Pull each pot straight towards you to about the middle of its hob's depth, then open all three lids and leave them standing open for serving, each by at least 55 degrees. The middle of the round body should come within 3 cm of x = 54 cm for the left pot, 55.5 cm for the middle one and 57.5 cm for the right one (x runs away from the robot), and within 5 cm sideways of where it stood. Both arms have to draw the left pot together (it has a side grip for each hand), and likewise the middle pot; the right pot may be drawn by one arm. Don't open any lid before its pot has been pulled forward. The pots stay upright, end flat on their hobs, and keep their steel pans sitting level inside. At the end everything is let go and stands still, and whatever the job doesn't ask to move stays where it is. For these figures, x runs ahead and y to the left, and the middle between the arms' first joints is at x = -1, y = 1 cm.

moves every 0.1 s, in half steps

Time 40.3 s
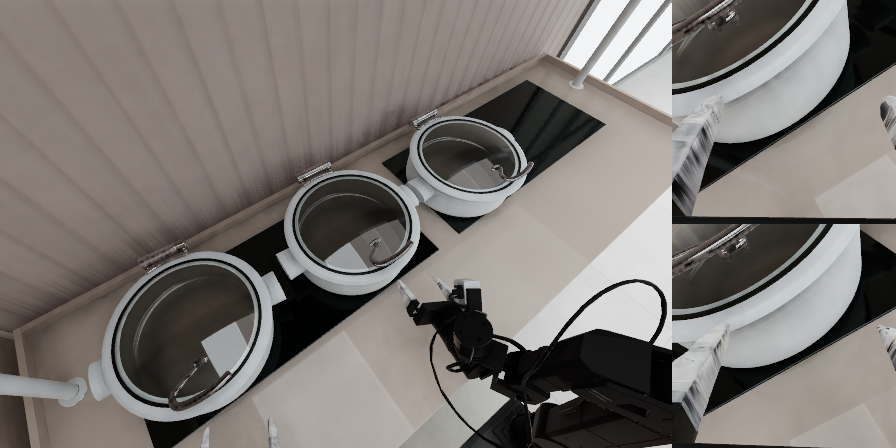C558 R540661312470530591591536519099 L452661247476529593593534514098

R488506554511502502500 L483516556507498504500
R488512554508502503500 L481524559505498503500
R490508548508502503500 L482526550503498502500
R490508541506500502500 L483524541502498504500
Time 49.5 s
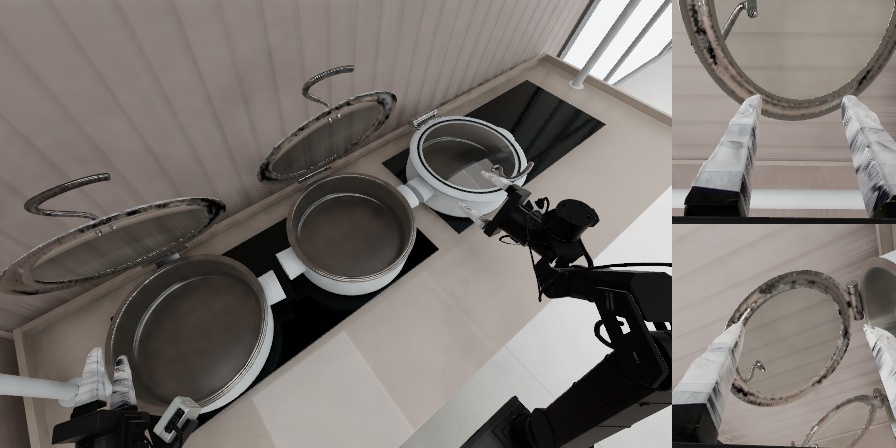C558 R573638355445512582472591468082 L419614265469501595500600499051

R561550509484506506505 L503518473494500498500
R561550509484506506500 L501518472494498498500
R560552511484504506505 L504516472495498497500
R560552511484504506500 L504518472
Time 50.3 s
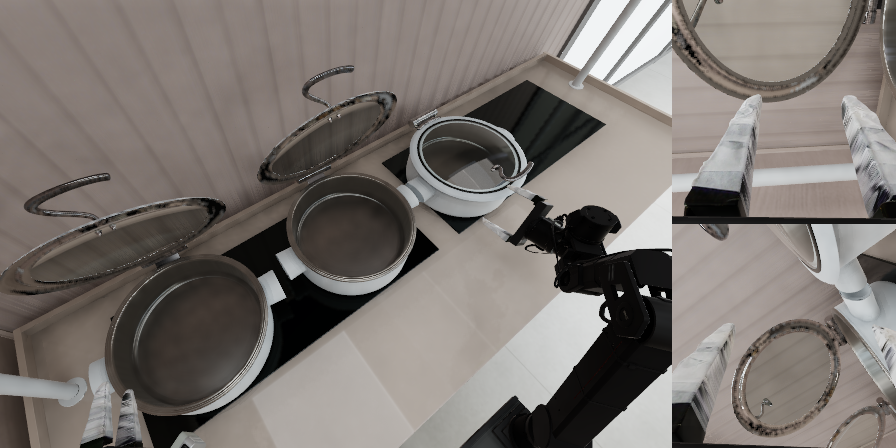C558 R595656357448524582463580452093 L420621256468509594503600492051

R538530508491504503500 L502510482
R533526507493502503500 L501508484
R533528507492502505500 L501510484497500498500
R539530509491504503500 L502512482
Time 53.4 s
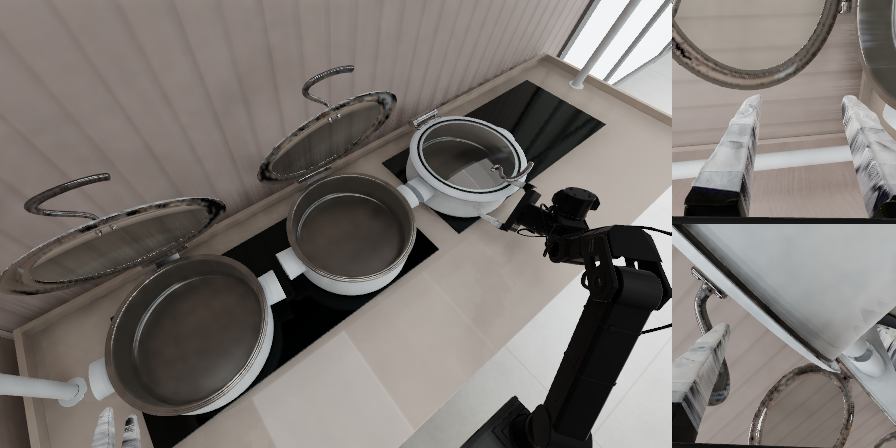C558 R600668374449534579457570443099 L421626249468513594504599488051

R493424507506498494500
R492412512509498494500
R492394516514498493500
R488392518515498491500
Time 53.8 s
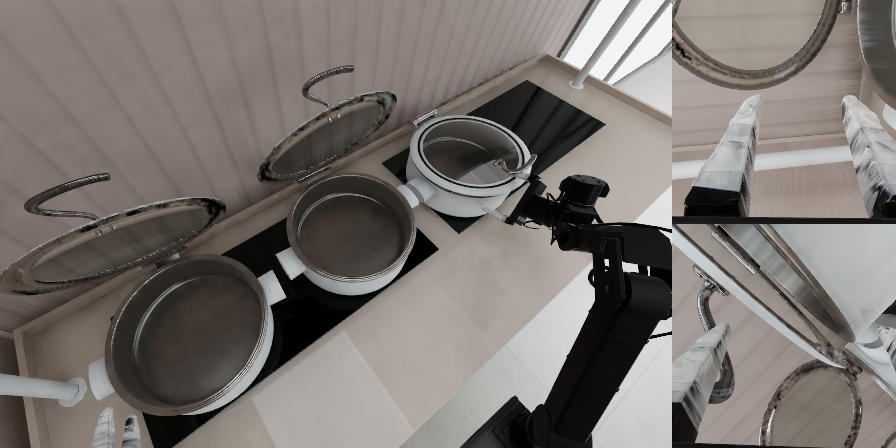C558 R600660374450538578457567439099 L421626249468513594504599488051

R486396517514498493500
R483398522518500495500
R482400524519504496500
R481404528519510496490
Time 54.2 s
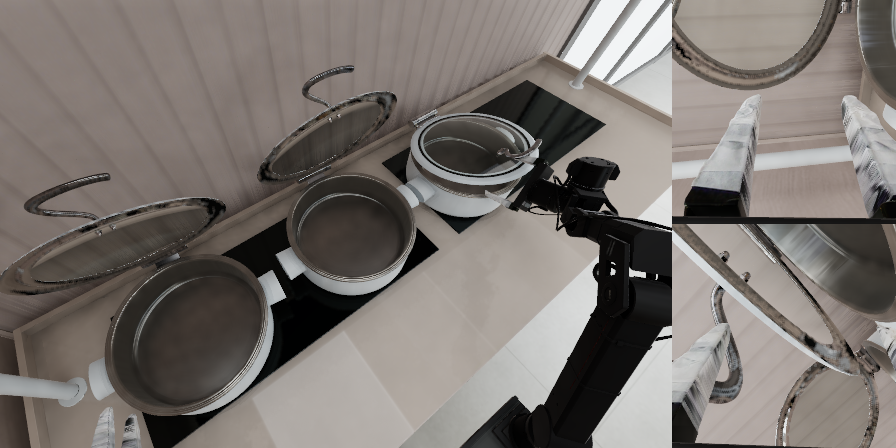C558 R599650378454537580455569442097 L421626249468513594504599488051

R480406530520514494490
R478408531522516495487
R476408530524516496491
R474408529525516495489
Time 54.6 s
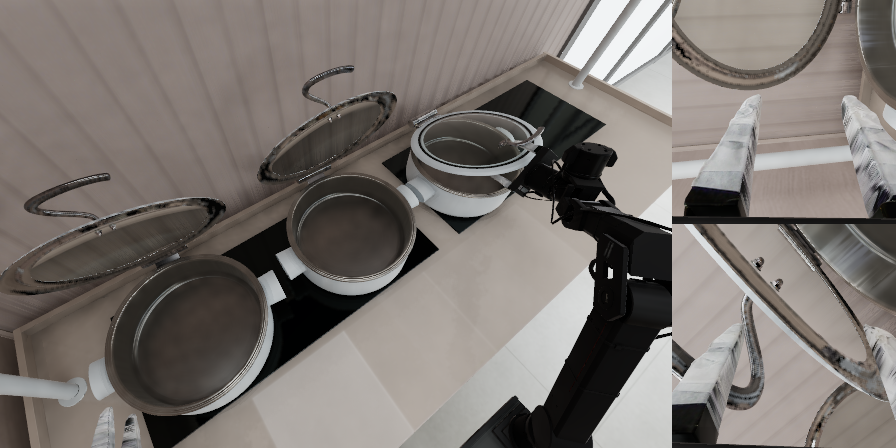C558 R599642383466535588450572452081 L421626249468513594504599488051

R471406529526514493493
R466400523526510493492
R462394518529506493495
R457388510535504490494
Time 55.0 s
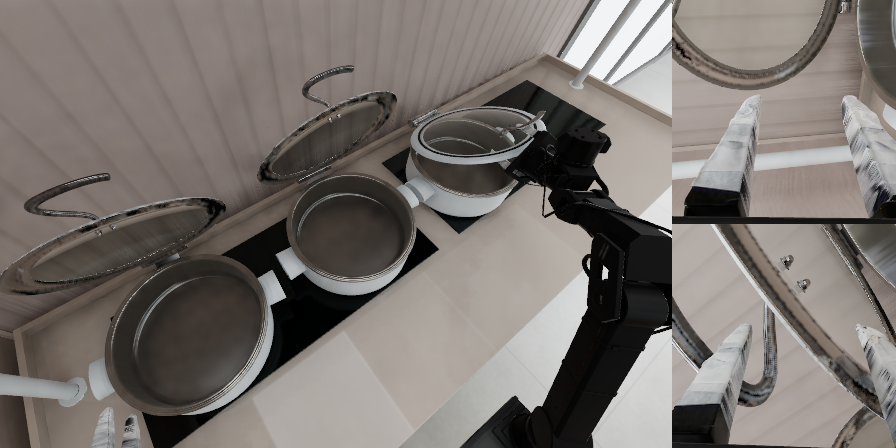C558 R597630389480526594449580467070 L421626249468513594504599488051

R454386508538506489495
R448386507542504487494
R442386508546502485500
R439388510547500483495
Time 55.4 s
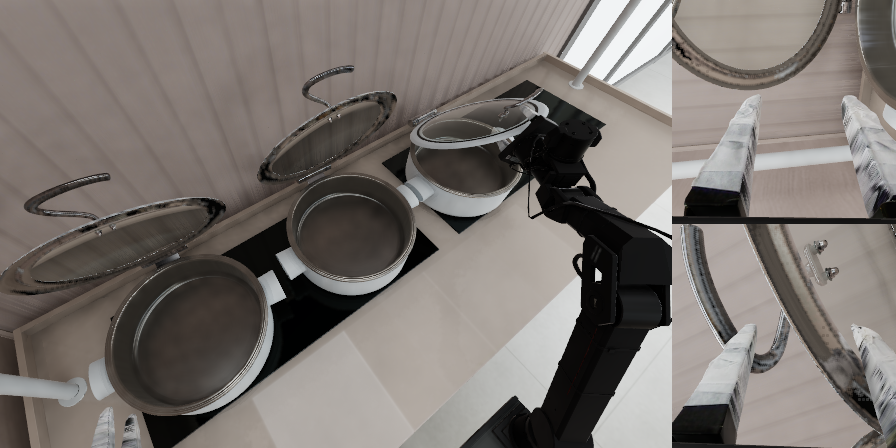C558 R593618392490509599458590488064 L421626249468513594504599488051

R435390512547498483500
R431394517545496482495
R430398519544494481500
R428406522545494479500
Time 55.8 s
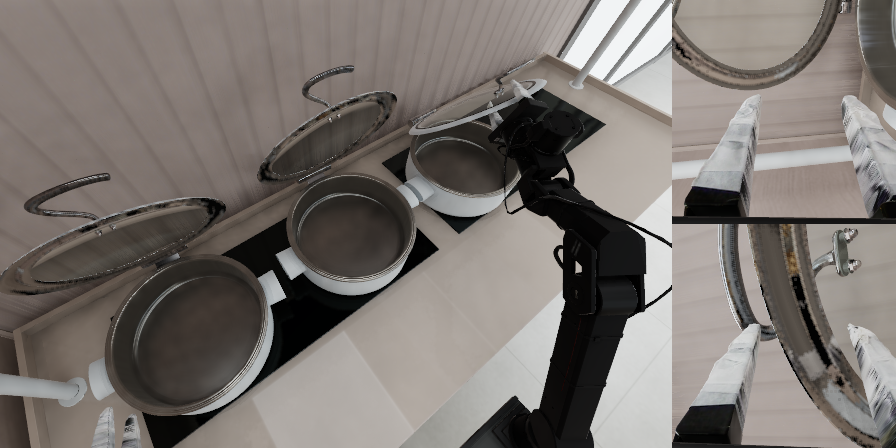C558 R586606398493488599474596510060 L421626249468513594504599488051

R427412524543494478500
R432428520537494484500
R441442514529492488500
R448452507523492491500
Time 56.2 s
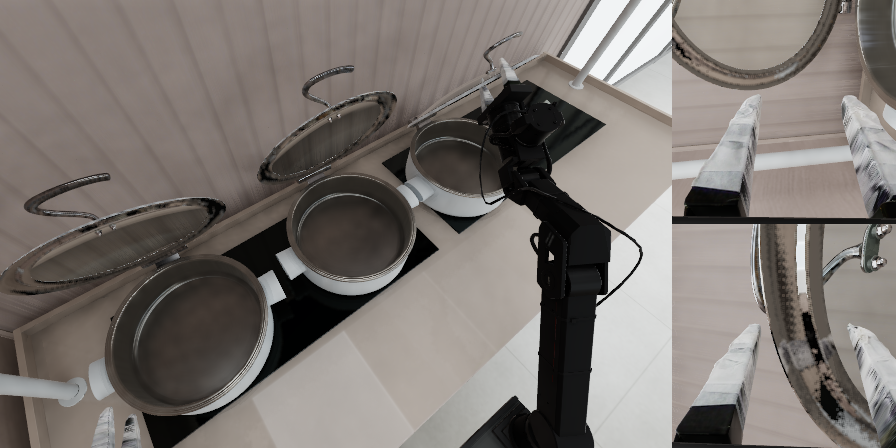C558 R579599404491473596487596526060 L421626249468513594504599488051

R457460500518492495500
R459464497515492495495
R461466498513492494495
R462466496515492495500
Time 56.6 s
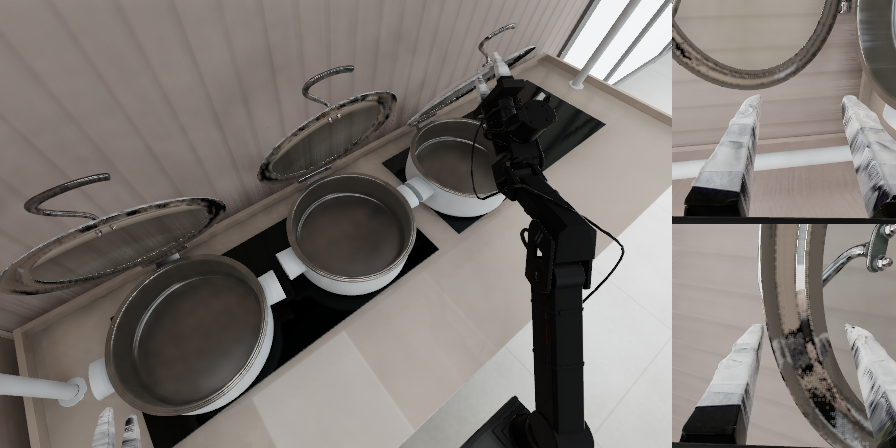C558 R576596407489467594492594532056 L421626249468513594504599488051

R463466495514494497500
R463468495514494497500
R462470496512492496500
R467472493511492498500
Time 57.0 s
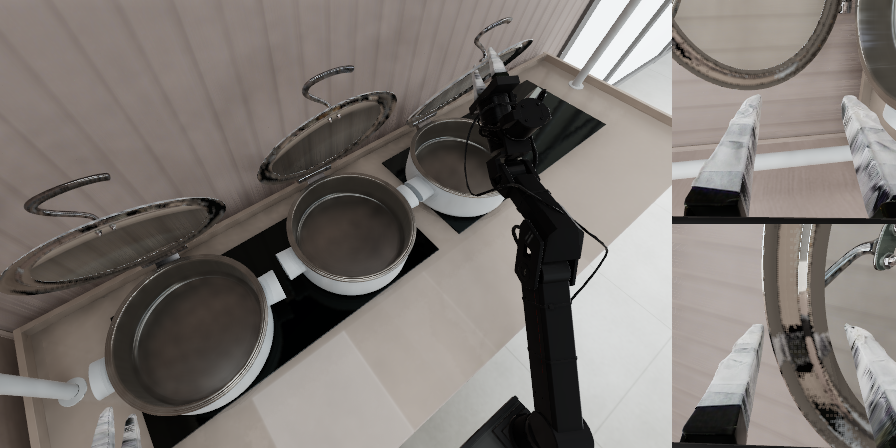C558 R574595409488463592495593537056 L421626249468513594504599488051

R472474489508494498500
R477476487507494500500
R478478486506494502500
R480478487506494502500
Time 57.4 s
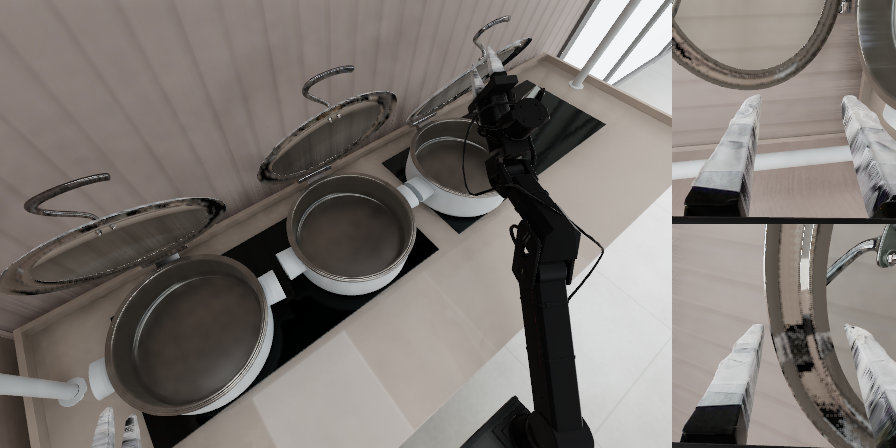C558 R573594409487462592496593538056 L421626249468513594504599488051

R480478487506494502500
R483480489504496501500
R489484491
R494486491
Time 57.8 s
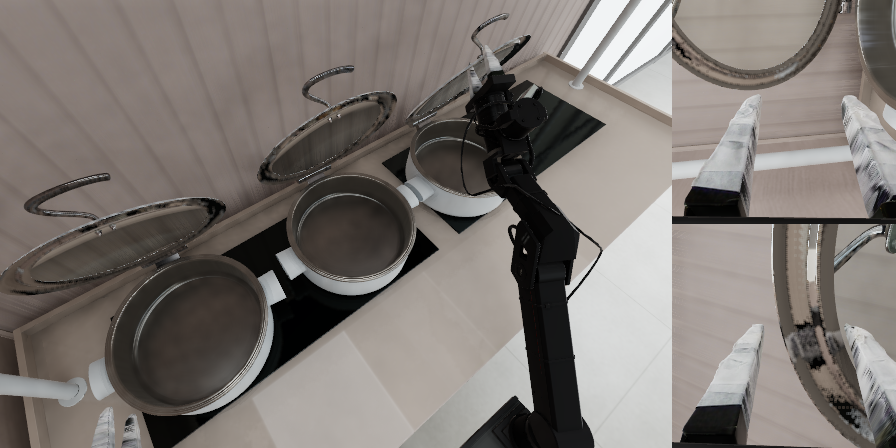C558 R571593408486461591495592538056 L421626249468513594504599488051

R497488493
R499492497
R499492497
R499492497
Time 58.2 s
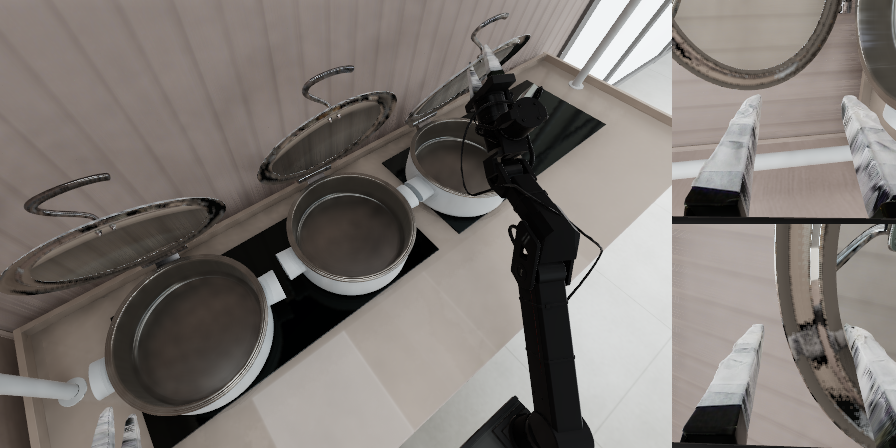C558 R571593408485461591495592538056 L421626249468513594504599488051

R499492497
R504512476499500502500
R507534457496500499500
R512554448487500498500
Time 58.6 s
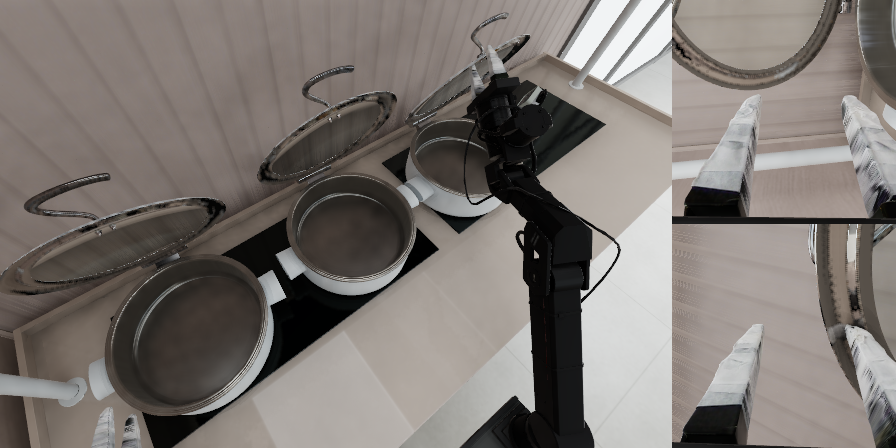C558 R569589400484456588493590544055 L421626249468513594504599488051

R521586457476504496500
R526598460472506496500
R526594460470506495500
R525580461472504496500
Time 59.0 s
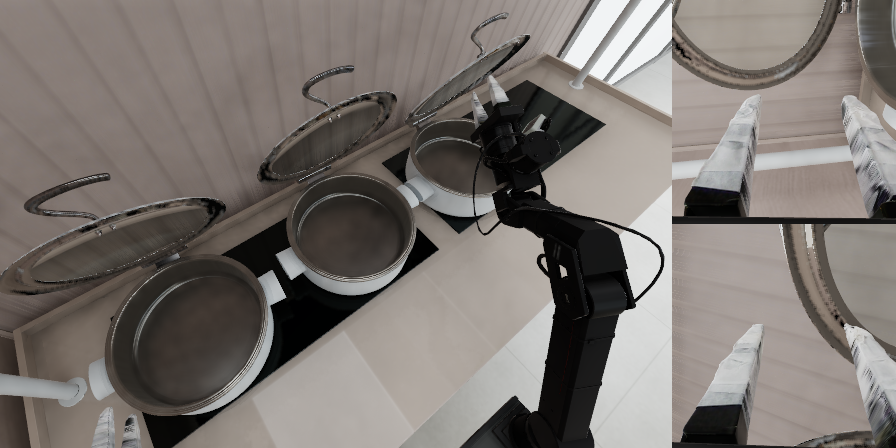C558 R571600389483466593494594533055 L421626249468513594504599488051

R524558463478504497500
R523554472481504497500
R520554491482504498500
R519552496482506498500
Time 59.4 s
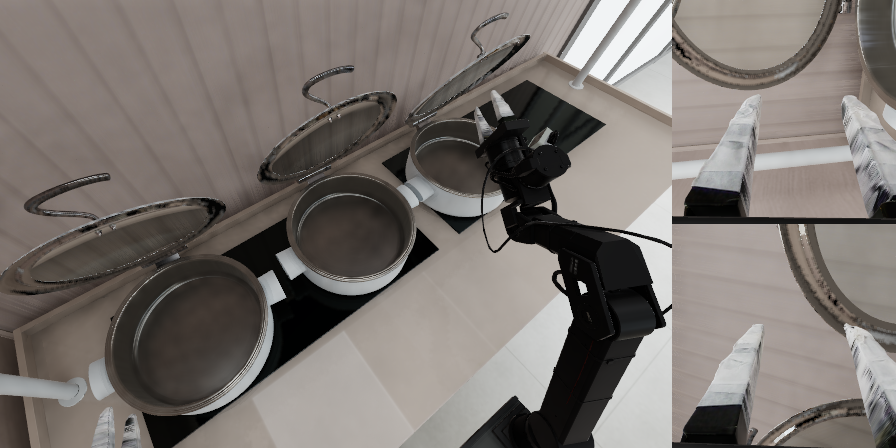C558 R572602382482471594495596528055 L421626249468513594504599488051

R519550496483506496500
R519546493483506496500
R519546496485506497500
R518546498485504497500
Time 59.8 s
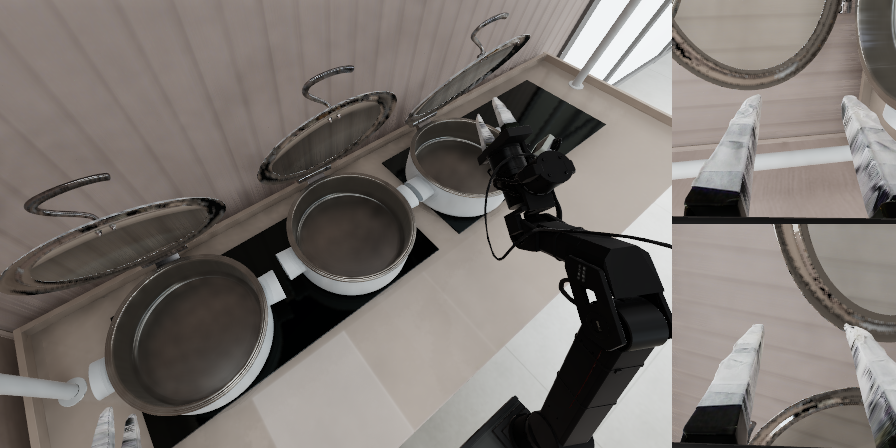C558 R572604379482474595495596526055 L421626249468513594504599488051

R517548499485504497500
R520544499485506497500
R519542500485506497500
R518540505487506498500
